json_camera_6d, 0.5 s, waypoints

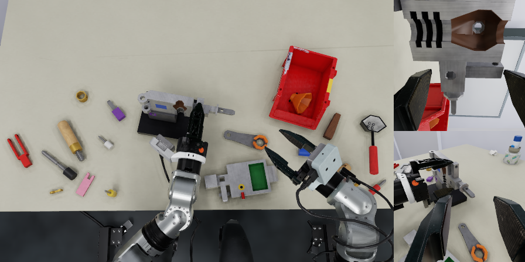R 151 21 653, -73 -61 29, 67 -71 20, 41. L 4 -37 740, 17 -95 26, 1 -27 -96, 71. Camera 823, 0 -26 -97
{"right": {"position": [0.151, 0.021, 0.653], "rotation": [-0.086, -0.339, -0.937, 0.674, -0.712, 0.196], "gripper": 0.041}, "left": {"position": [0.004, -0.037, 0.740], "rotation": [-0.986, -0.166, 0.035, 0.011, -0.267, -0.964], "gripper": 0.071}}

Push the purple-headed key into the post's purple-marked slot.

{"right": {"position": [0.151, 0.021, 0.653], "rotation": [-0.085, -0.338, -0.937, 0.674, -0.713, 0.196], "gripper": 0.040}, "left": {"position": [-0.009, -0.014, 0.719], "rotation": [-0.944, -0.297, -0.146, 0.234, -0.286, -0.929], "gripper": 0.072}}
